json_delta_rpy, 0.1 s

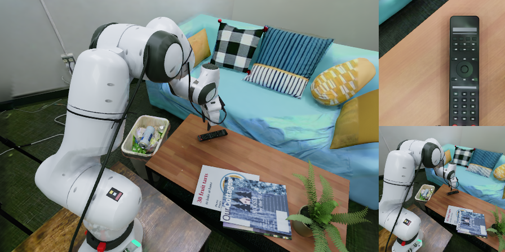R 603 63 129, -2 -1 -100, -60 -80 2, 70. Camera -26 -309 887, 55 42 -73, 60 -80 -1

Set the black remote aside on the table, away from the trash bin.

{"arm": {"position": {"x": 7.6, "y": -4.4, "z": -11.5}, "rotation": {"roll": 0.0, "pitch": -0.3, "yaw": 0.1}, "grip": 0.86}}
